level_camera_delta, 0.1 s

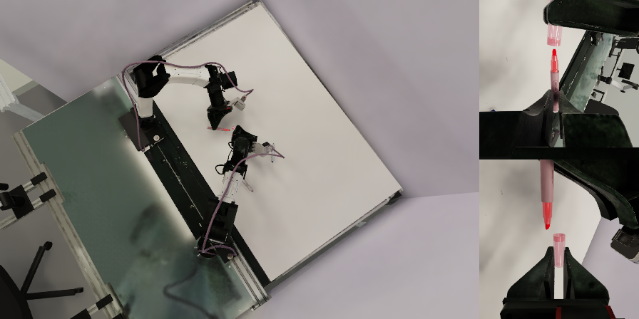R -1 1215 352, 21 55 81, 4 -83 55, 13. L -101 1222 369, 23 55 -80, -7 -81 -58, 10. Camera 1318, 0 98 18, 100 0 0

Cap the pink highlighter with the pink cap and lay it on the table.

R493500500500497502487 L498498499499500501490
